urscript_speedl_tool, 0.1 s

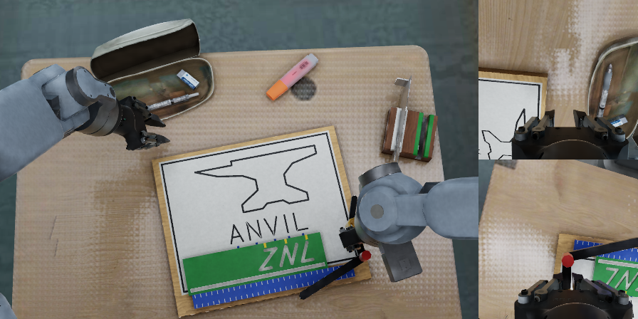R 205 1253 225, -1 100 3, -95 0 -32, 14. L -138 1263 426, 44 89 13, -29 0 96, 29. Camera 1324, 0 96 29, 100 0 0

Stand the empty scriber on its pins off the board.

speedl(in_tool([0.087, -0.117, 0.016, -0.05, 0.03, -0.44]), a=5) # right
rq_move(255) # right
speedl(in_tool([-0.034, -0.144, 0.011, -0.01, 0.11, 0.08]), a=5) # left
rq_move(166) # left
